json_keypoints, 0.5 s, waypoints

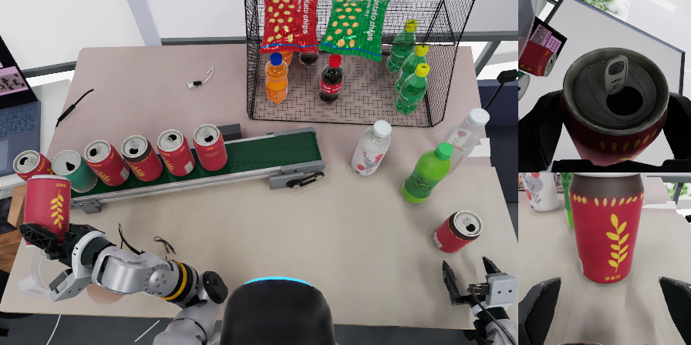R 231 -399 45, 96 14 -24, 14 -99 -2, 81. L 202 379 286, 37 93 -7, -35 21 91, 66. Camera 10 -6 853, 47 6 -88, 4 -100 -4
{"right": {"points": [116.0, -415.4, 73.8, 224.5, -349.0, 45.7, 238.2, -449.1, 43.9]}, "left": {"points": [157.8, 268.0, 294.2, 187.5, 388.0, 325.1, 217.2, 370.1, 246.4]}}

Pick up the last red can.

{"right": {"points": [151.5, -405.3, 72.3, 261.6, -341.4, 44.3, 272.9, -442.4, 42.5]}, "left": {"points": [178.6, 256.4, 299.5, 229.4, 366.5, 329.7, 239.3, 358.6, 260.8]}}
